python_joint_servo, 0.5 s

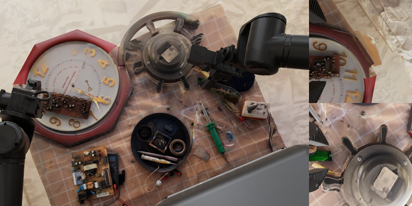R joints -36 -54 73 -103 -48 54 4, 349 -230 68, 12 16 -98, 82 -57 0, 47. L joints -13 36 -22 -89 108 13 80, 453 344 125, 14 21 -97, 82 -57 0, 108. Camera 166 37 992, 17 -7 -98, -38 -92 0
right.servo_j([-0.633, -0.950, 1.278, -1.791, -0.840, 0.937, 0.075])
right.gripper.move(0.047)
left.servo_j([-0.234, 0.627, -0.393, -1.561, 1.879, 0.235, 1.394])
left.gripper.move(0.108)

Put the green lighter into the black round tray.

right.servo_j([-0.623, -0.871, 1.314, -1.671, -0.793, 0.903, 0.091])
right.gripper.move(0.034)
